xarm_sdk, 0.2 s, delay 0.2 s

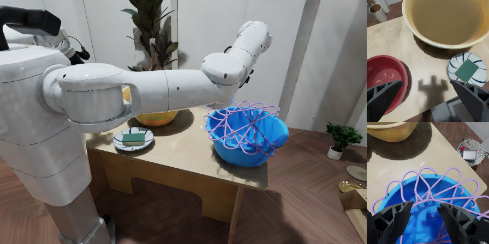R 570 -396 292, 30 25 -92, 79 -61 9, 45. L 411 256 291, 42 -14 -90, -32 -95 0, 79. Camera -286 -516 637, 79 33 -51, 38 -92 0
right.set_servo_cartesian([569.6, -395.9, 292.1, 174.5, -22.2, 54.5])
right.set_gripper_position(485)
left.set_servo_cartesian([410.8, 256.4, 291.3, 180.0, -26.3, -18.5])
left.set_gripper_position(850)

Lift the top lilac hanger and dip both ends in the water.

right.set_servo_cartesian([571.2, -408.2, 288.6, 175.6, -18.4, 55.7])
right.set_gripper_position(474)
left.set_servo_cartesian([409.4, 256.1, 293.7, 180.0, -25.1, -18.5])
